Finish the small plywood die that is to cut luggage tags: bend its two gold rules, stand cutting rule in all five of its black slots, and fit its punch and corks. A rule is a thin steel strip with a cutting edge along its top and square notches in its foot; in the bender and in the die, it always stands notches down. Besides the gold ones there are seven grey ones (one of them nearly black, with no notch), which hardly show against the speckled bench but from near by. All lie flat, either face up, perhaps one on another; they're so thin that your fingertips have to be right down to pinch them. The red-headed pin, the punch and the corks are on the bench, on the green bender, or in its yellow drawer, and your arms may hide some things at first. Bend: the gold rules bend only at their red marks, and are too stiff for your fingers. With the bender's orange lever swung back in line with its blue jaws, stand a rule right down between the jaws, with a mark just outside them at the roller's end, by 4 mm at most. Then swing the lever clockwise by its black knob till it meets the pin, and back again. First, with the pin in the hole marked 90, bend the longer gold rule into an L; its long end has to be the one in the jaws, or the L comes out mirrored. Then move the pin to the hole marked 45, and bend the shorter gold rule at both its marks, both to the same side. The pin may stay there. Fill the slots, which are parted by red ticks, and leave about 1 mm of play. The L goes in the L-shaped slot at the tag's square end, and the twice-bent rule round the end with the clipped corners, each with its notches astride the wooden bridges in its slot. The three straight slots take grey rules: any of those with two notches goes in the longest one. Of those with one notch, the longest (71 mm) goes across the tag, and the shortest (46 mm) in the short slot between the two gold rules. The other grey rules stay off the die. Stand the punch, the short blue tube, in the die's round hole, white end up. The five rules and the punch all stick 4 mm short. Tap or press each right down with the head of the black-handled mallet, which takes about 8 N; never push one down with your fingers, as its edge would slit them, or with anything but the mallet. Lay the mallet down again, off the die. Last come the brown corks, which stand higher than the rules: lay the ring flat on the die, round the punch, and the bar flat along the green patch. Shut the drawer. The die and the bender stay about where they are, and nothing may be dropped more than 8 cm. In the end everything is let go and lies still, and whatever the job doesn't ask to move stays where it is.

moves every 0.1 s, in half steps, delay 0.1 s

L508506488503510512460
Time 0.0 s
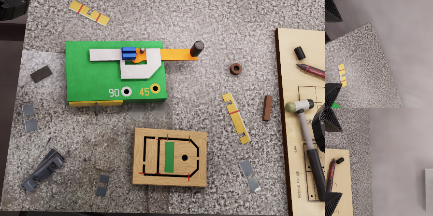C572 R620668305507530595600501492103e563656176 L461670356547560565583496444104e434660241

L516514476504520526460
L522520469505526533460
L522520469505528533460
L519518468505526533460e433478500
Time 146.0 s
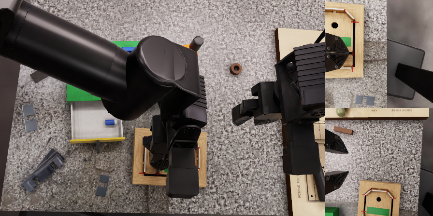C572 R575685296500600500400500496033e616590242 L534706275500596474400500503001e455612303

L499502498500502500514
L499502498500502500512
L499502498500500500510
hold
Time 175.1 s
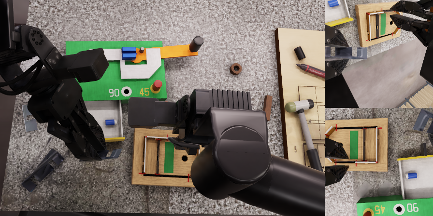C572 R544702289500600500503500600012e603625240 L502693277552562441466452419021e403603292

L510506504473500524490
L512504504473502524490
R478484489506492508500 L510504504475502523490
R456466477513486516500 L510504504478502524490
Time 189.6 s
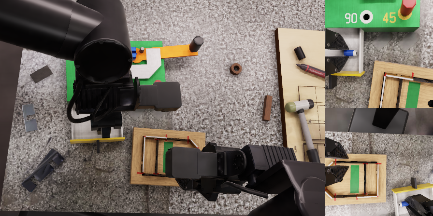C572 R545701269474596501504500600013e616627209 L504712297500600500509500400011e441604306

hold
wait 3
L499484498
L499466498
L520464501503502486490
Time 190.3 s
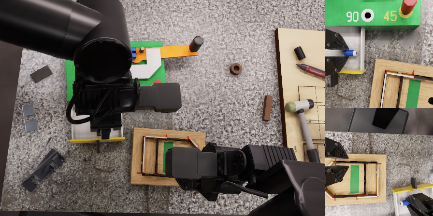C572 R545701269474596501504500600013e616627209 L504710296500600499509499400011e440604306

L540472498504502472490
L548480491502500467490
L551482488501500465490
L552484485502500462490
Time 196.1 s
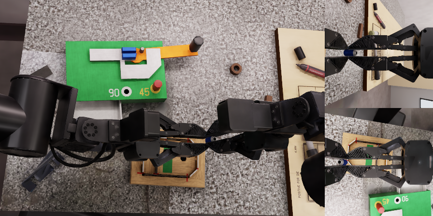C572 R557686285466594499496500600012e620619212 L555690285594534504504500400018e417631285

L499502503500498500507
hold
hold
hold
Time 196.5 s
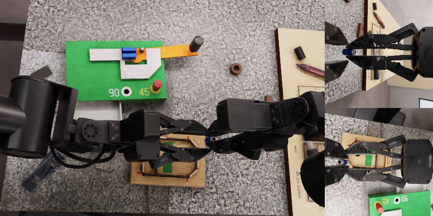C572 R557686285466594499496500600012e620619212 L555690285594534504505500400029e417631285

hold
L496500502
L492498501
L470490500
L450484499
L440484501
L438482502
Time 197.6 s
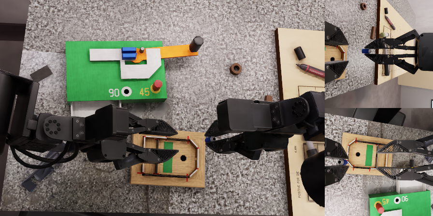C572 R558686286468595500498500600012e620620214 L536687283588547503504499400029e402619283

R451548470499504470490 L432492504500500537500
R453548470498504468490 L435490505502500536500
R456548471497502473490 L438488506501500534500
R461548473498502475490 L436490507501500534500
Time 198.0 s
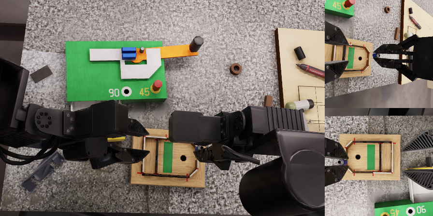C572 R552696282491600501504499600012e613625223 L522687283572569502505499400029e397610283

R478546483498500484490 L437490509502500536500
R485544491498498494490 L438490506502502536500
R499526498 L442490507503502533500
R495512493 L442492507501502534500e529492527
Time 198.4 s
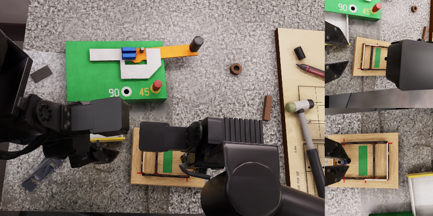C572 R549704279500600501505499600012e607629230 L507687282551586501505499400029e398605287

R496502500 L440492505501502534500
R496502500 L442492507501500534500
R497502499 L467496505500500522500
L474496506501502517500
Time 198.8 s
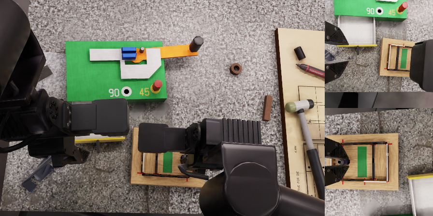C572 R549705279501600500505500600012e607629230 L495686282529596501505500400029e404603293

L459500500499500524500
L460500503501500523500
L478500505501502513500
L482498503499502509500
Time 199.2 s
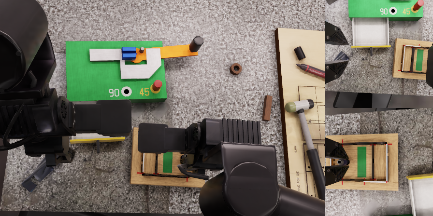C572 R549705279500600500505500600012e607629230 L488686282515599501504500400029e409601297

L477498501498500512500
L477500503501500513500e517472515
L484500502500500511500e514470514
L484498504501500508500
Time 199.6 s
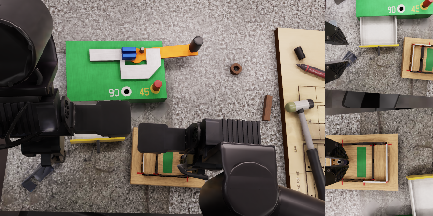C572 R549705279500600500505500600012e607629230 L484686281507600500504499400029e412598299

L487498505501500508500
L486500502499500509500
L486500502501500508500
L489500500
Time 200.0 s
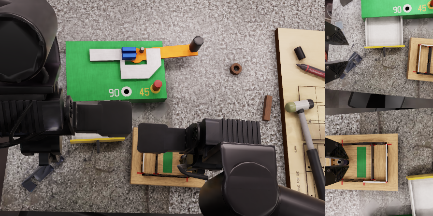C572 R548705279500600500505500600012e607629230 L481686282502600500504500400029e414596300

L496500500e503482503
Le502482504
L498496505
hold
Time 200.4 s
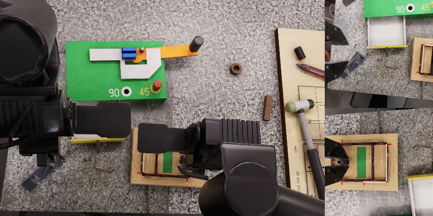C572 R548705279500600500505500600012e607629230 L480686282501600500504500400029e415593301

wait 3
R500502500
R500504500
R499504498
R499504498
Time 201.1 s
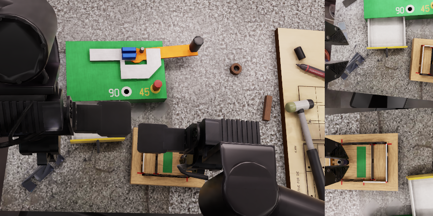C572 R548705279500600500505500600012e607629230 L480686282501600501504501400029e415593301

R500504500
hold
hold
hold
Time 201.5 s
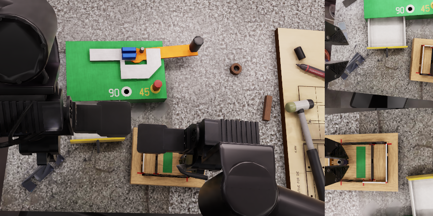C572 R548706279500600500505500600012e607630230 L480686282501600501504501400029e415593301

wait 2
R498502501
R498504501
R499504498
R501504497
R502504499
R502504499
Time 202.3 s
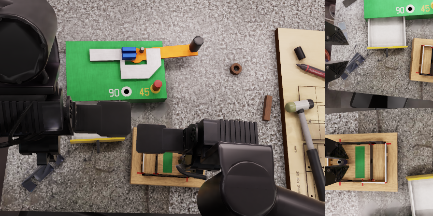C572 R548706279500600500505500600012e606630230 L480686282501600501504501400029e415593301

R502504499
R502504499
R502504499
R502504499
R502504499
R502504499
R502504499
R502504499
R502504499
R502504499
R502504499
R502504499
R501502497
R503498497
R503500497
R503500497
R504504498
R504506498
R504504498
R503504497
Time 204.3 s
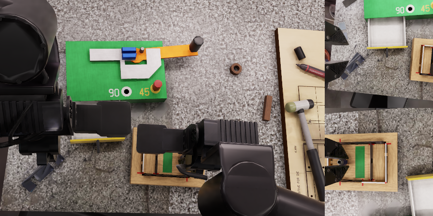C572 R548706279500600500505500600012e606630230 L480686282501600501504501400030e415593301

R503504497
R503504497
R503504497
R503504497
R503504497
R503504497
R503504497
R503504497
R503504497
R503504497
R503504497
R502496499
R502490499
R502492499
hold
R502502499
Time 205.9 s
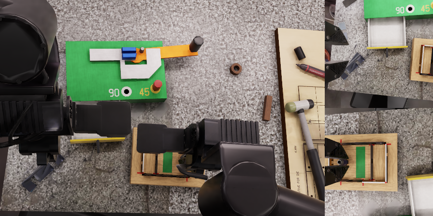C572 R548706279500600500505500600012e607630230 L480686282501600501504501400030e415593301

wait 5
R502502499
R502504499
R502504499
hold
R502504499
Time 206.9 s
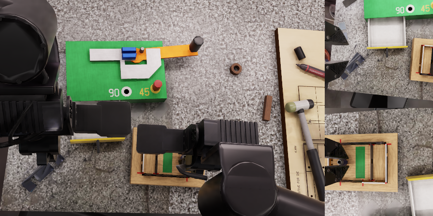C572 R548706279500600500505500600012e606630230 L480686282501600501504501400030e415593301

R502506499
R501504497
hold
hold
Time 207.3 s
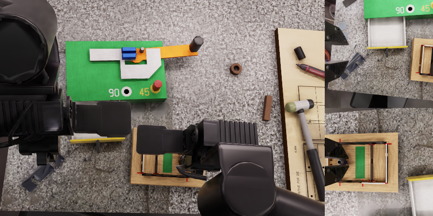C572 R548707279500600500505500600012e606630229 L480686282501600501504501400030e415593301

hold
R500502500
R500506500
R500506500
hold
R500500500498500501514
R500500500498500501512
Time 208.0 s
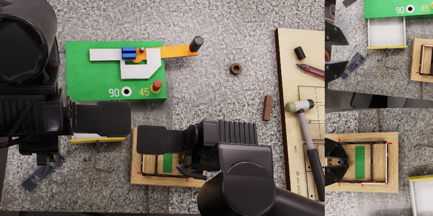C572 R548708279500600500505500600012e606631229 L480686282501600501504501400030e415593301

R498500501500500500510
hold
hold
hold
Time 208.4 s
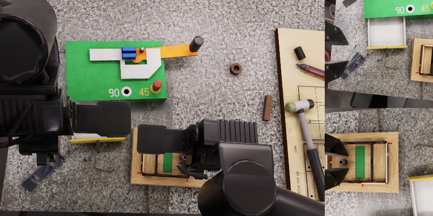C572 R548708279500600500505500600023e607630229 L480686282501600501504501400030e415593301

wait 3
R501480502
R501462502
R520464511506484498511
R541480516508472494511
R557490518510468492508
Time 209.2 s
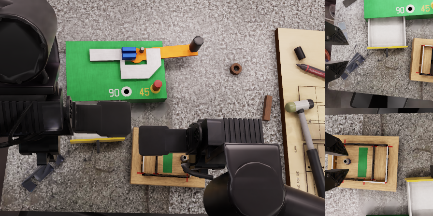C572 R550703280501600501497499600028e609627229 L480686282501600501504501400030e415593301

R558490519510466492500
R560490521510464492500
R560492521510464492500
R562492520511464489500
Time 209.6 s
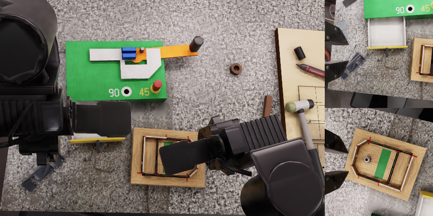C572 R560701283505599509470493595033e617619223 L480686282501600501504501400030e415593301

R564492519511466489500
R562492520510466492500
R563492522510466492500
R563492522511466491500
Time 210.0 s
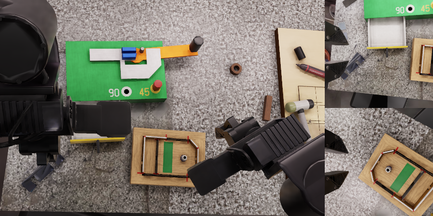C572 R571700287507598518445489583033e623611217 L480686282501600501504501400030e415593301

R564492519511466489500
R564492519509466490500
R563490522510464492500
R563490522510466492500
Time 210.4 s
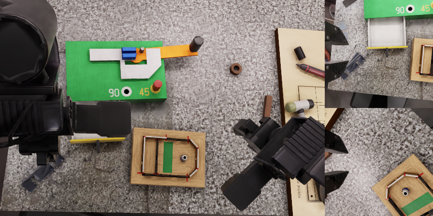C572 R581699291506596527424487564033e626604211 L480686282501600501504501400030e415593301

R562492520510466492500
R560492521511466491500
R564490519511466489500
R561490518509466490500
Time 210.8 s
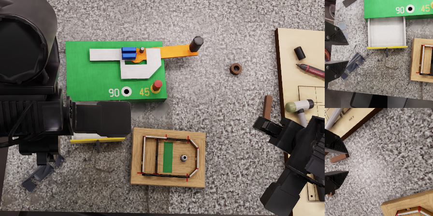C572 R592698295503593536409488540033e628599208 L480686282501600501504501400030e415593301

R560490521510466492500
R560490519510466492500
R561490518510466492500
R560490519510466492500
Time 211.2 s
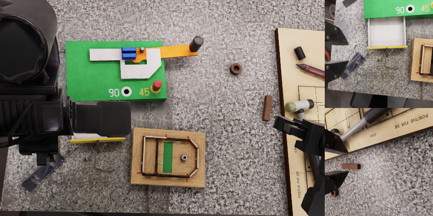C572 R603696298498591542401492513033e629596206 L480686282501600501504501400030e415593301

R557492518508468492500
R536494509505482496500
R531496507505486496500e501504491
R529498508505480496500
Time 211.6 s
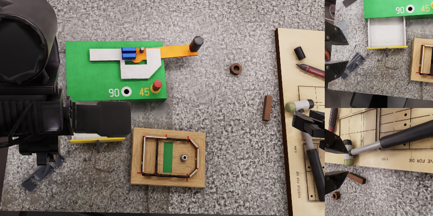C572 R612695302493588546400497492033e629595205 L480686282501600501504501400030e415593301

R532500504503484497500
R522498502503490497500
R513506501
R506512500500498500500
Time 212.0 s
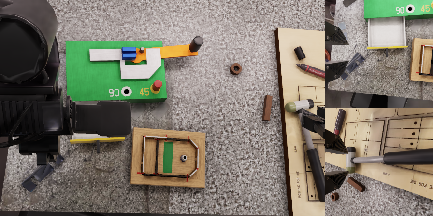C572 R617695303491587548402500482033e629595204 L480686282501600501504501400030e415593301

R504516498
R500516500500498500500
R502516499
R501516497500498500500
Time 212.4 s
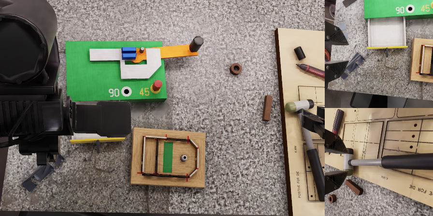C572 R618698303491587548402500480033e629596205 L480686282501600501504501400030e415593301

R502510499
R499504498
hold
hold
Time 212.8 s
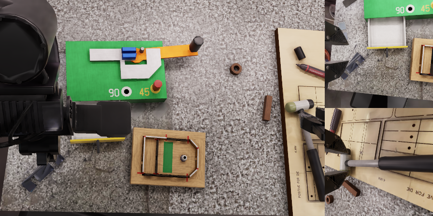C572 R618699303491587548402501480033e629597205 L480686282501600501504501400030e415593301

hold
R497512499
R497520499
R498524496
R501514497
R499512498
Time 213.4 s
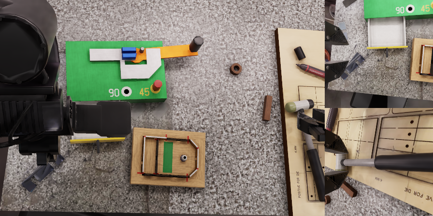C572 R618702303490587548402501480033e629598206 L480686282501600501504501400030e415593301

R500514500
R499518498
R499518498
R499514498
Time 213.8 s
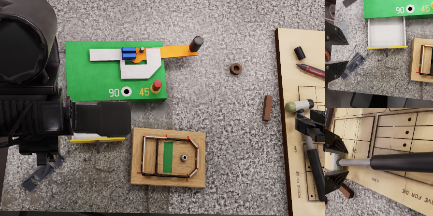C572 R618705303490587548402501480033e628599206 L480686282501600501504501400030e415593301

R502508499498500501472
R502504499500500500472
R500500500500500500480
R500500500500500500493
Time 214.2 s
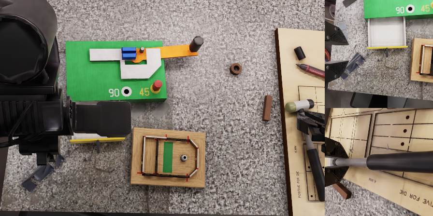C572 R618706303490587548402500480014e628599207 L480686282501600501504501400030e415593301

R500500500500500500492
R500500500500500500492
hold
hold
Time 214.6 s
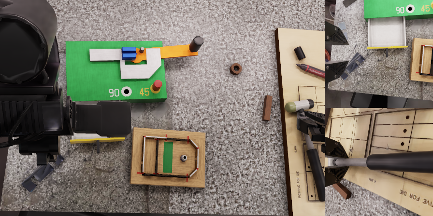C572 R618706303490587548402500480014e628599207 L480686282501600501504501400030e415593301

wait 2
R500482500
R500466500
R491464499494510507490
R480472498488518513490
R468480496483520516490
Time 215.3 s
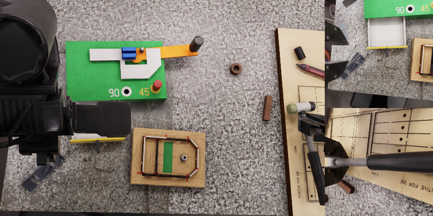C572 R616703301489589544401495484014e629598207 L480686282501600501504501400030e415593301

R466484497481524517490
R465484499481524517490
R468486496481524517490
R468486496482524518490
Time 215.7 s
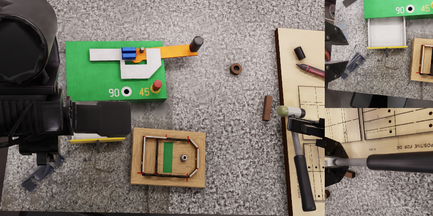C572 R608701298484593532402482503014e628598212 L480686282501600501504501400030e415593301

R467488494482524518490
R466488492479524517490
R464488491479524517490
R465490493479524517490
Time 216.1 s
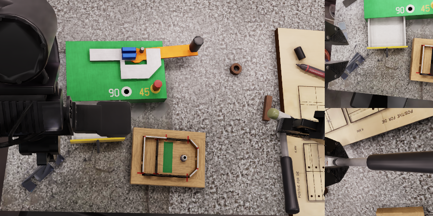C572 R600699295475595521408471524014e626599217 L480686282501600501504501400030e415593301

R468492490479524517490
R465492488479524517490
R464494487479526517490
R464496487479524517490
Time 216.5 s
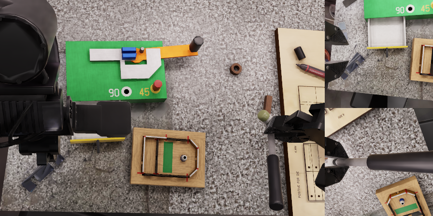C572 R592697293466593511418464546014e625601220 L480686282501600501504501400030e415593301

R465496484477524518490
R463494485478524520490e495520498
R463494485478524520490e497520493
R462496486478526520490
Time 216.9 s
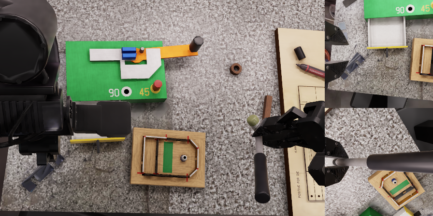C572 R584695290454589503433463565014e624603221 L480686282501600501504501400030e415593301

R462494486479524517490
R460494482479522517490
R462494481477524518490
R462494481478524520490
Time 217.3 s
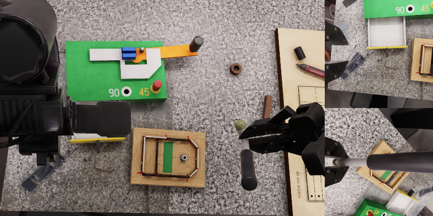C572 R576694287443582499452467581014e624606219 L480686282501600501504501400030e415593301

R462492481478524520490
R464492480477524518490
R462492481477524518490
R462492481478524520490
